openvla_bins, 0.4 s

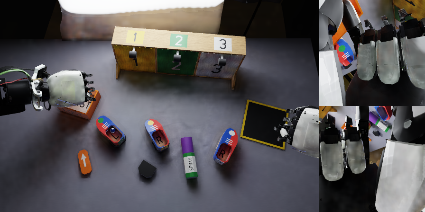R 333 62 587, 0 41 91, 92 36 -16, 47, tips 39 107 69, 43 36 75, 22 73 5, 37 71 -9, 48 71 -25. L -249 -43 749, 2 47 88, 99 -16 6, 1, tips 45 -83 65, 44 -55 68, 22 -72 11, 34 -72 -3, 47 -70 -18. Camera 726, 0 -40 -92

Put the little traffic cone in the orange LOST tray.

128 128 128 128 128 128 122 128 128 128 128 128 128 128 128 128 128 128 128 128 128 128 127 130 134 128 128 128 0 128 128 128 128 128 128 128 128 128 128 128 128 128 128 128
